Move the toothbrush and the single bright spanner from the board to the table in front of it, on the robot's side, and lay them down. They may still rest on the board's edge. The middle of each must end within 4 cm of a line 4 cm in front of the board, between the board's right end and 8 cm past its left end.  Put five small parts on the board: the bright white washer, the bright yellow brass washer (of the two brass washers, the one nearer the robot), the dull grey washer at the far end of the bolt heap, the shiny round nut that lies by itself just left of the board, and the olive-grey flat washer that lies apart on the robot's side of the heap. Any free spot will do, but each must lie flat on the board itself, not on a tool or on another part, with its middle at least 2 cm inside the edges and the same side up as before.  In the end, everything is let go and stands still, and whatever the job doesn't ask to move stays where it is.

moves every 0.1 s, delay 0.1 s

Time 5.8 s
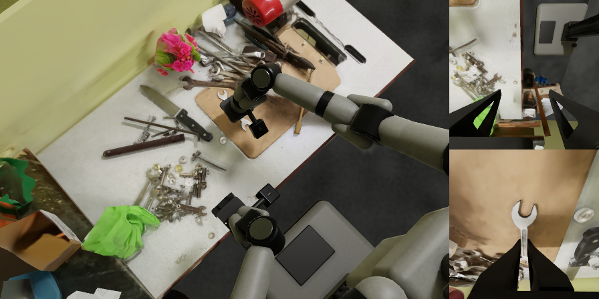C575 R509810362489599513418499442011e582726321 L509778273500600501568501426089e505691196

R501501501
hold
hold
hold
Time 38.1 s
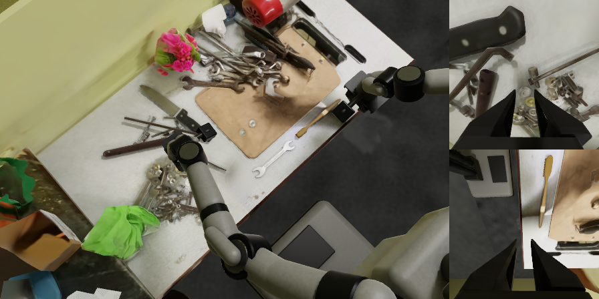C575 R592783356500600500435500576024e663689327 L470811325499600500558500419034e511722252

L500501500500500499492
L500501500500500499492
L501500499499500500492
L502500499499500500492
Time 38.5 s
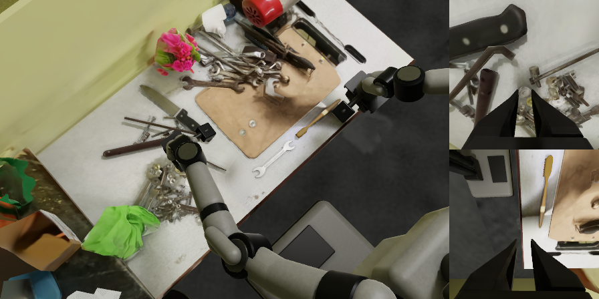C575 R592783356500600500435500576024e663689327 L470811325500600500558500419023e511722252

L501500500500500500492
L501500499500500500495
L501500499499500500495
L500501498499500500506
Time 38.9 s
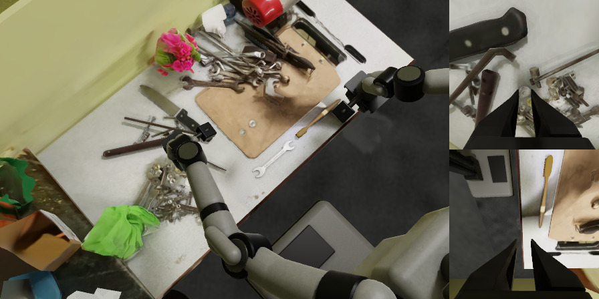C575 R592783356500600500435500576024e663689327 L470810326500600501558501418022e511723252

L500501498
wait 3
L500498499
L500495499
L500486499
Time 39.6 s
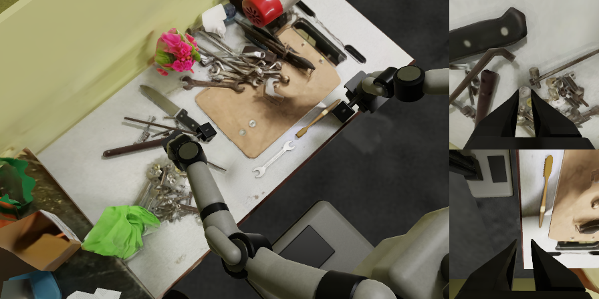C575 R592783356500600500435500576024e663689327 L471811326500600500558500418022e511722252

L499479498
L499475500
L501477501
L518487504
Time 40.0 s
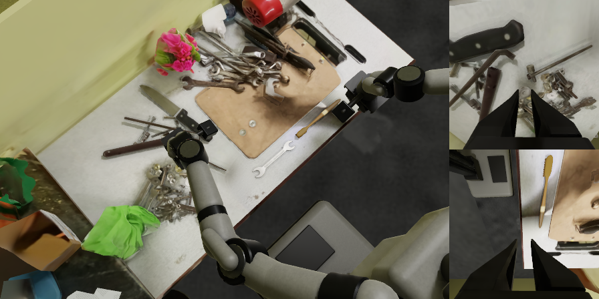C575 R592783356500600500435500576024e663689327 L472804326500600500558500418022e509720249

L532494507
L549498511
L559499514
L564499516
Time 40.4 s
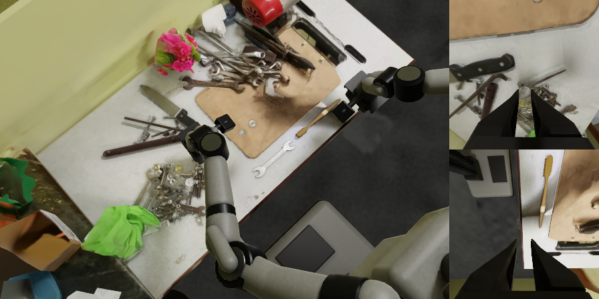C575 R592783356500600500435500576024e663689327 L486802328499600499558500419022e509720248

L564499518
L563499519
L561500518
L545505513
